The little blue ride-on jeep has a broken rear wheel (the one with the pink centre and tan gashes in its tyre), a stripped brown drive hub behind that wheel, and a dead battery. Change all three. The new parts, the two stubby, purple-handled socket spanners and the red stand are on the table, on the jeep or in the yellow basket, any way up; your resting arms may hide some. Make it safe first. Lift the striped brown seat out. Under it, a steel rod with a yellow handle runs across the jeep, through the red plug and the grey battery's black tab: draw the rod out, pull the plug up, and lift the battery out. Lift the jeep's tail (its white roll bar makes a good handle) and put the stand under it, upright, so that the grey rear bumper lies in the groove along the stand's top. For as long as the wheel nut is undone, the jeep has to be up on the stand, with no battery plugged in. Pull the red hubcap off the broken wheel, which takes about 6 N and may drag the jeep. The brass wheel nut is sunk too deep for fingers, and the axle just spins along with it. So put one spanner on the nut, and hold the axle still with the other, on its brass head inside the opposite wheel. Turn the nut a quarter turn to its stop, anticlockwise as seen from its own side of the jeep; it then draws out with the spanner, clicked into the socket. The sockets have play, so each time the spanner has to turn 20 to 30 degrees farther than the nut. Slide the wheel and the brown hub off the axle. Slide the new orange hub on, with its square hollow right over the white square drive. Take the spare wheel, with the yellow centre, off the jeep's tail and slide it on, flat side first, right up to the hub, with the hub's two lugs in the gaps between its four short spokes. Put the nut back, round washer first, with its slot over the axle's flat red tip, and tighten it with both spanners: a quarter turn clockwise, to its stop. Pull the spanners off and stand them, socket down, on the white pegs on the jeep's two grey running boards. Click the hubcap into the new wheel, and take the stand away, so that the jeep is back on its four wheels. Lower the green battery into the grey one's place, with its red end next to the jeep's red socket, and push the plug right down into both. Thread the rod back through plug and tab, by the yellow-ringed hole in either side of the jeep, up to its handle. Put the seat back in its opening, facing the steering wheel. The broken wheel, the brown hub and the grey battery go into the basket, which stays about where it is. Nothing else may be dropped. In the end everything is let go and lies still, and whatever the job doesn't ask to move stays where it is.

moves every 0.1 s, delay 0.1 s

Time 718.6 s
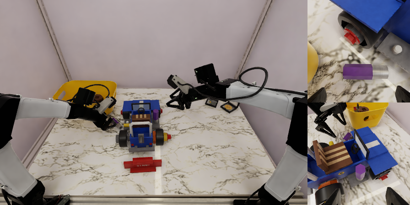C540 R518608387420553529533498594056 L442644388544576548571503430093

R508500496 L506515495497504499500
R508500496 L506515495497504499500
R506501497 L506515495497504498500
R505501497 L506515495497504498500
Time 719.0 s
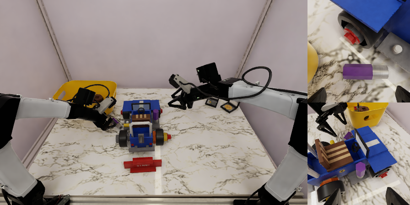C540 R520608387420553529533498594056 L442645388544576548571503430093

R503502498 L505513495497504499500
R503502498 L505510495498504499500
R503503498 L505509495498504499500
R503502498 L504509495498504499500
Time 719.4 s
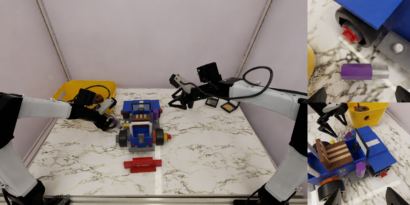C540 R520607387420553528533498595056 L443646388544577547571502429093

R503502498 L504509496498503499500
R503502498 L504509495498503499500
R503502498 L504509496498503499500
R503502498 L504509496498503499500
R503502498 L504509496498503499500
R503502499 L504509496498503499500
R502502499 L504509496498503499500
L504508496498503499500
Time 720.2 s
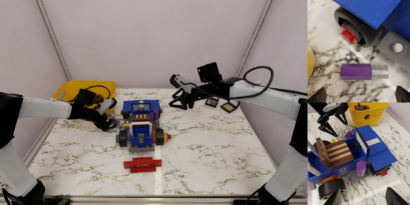C540 R520608386421554528532499595056 L443646388545577546570502429093

L503506497
L502502498
L502501499
hold
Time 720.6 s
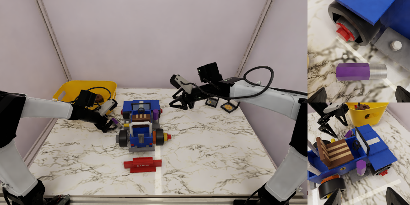C540 R521608386421554528532499595056 L443648387546577544569500428093

hold
hold
hold
hold
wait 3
